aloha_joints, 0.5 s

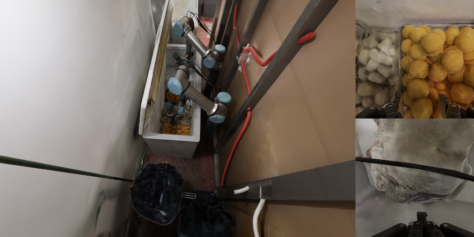R joints 56 -27 121 -189 -123 52, 379 -561 377, -24 -48 -84, 96 -2 -27, 1. L joints 73 -33 124 -169 -86 -17, 420 325 353, -17 13 -98, 1 99 13, 59. Camera 330 1027 1851, 3 -45 -89, -100 -7 0
[1.272, -0.571, 2.164, -2.957, -1.501, -0.305, 0.67, 0.985, -0.464, 2.119, -3.302, -2.139, 0.914, 0.01]

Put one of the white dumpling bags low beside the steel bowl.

[1.272, -0.572, 2.164, -2.957, -1.501, -0.305, 0.67, 0.953, -0.276, 1.990, -3.380, -2.146, 0.878, 0.00]
